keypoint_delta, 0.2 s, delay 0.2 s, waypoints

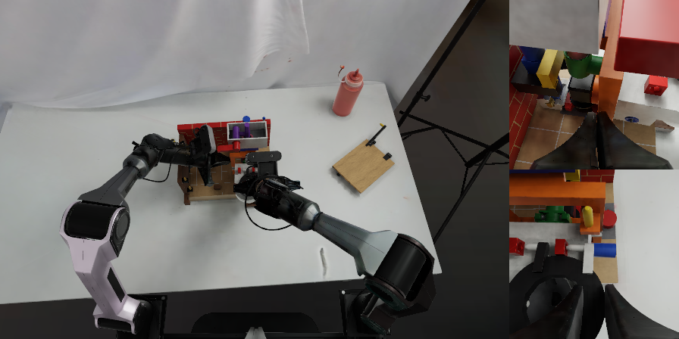R 21 778 328, -4 86 51, 100 2 6, 16. L -90 805 406, 75 64 18, 22 2 -98, 0. Camera 940, -1 91 42, 100 1 0

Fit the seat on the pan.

R498499499512499501480499499 L501499500498502499497503499
